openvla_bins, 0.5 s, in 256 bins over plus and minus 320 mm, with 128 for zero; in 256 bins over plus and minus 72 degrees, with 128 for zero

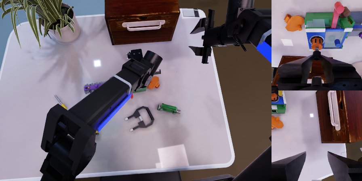R 217 -195 566, -35 -21 91, 5 -98 -21, 46. L 11 -76 661, -6 -22 97, -99 14 -2, 20. Camera 759, -2 -30 -95

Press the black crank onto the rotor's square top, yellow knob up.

128 128 128 128 128 128 130 127 129 128 128 125 120 21
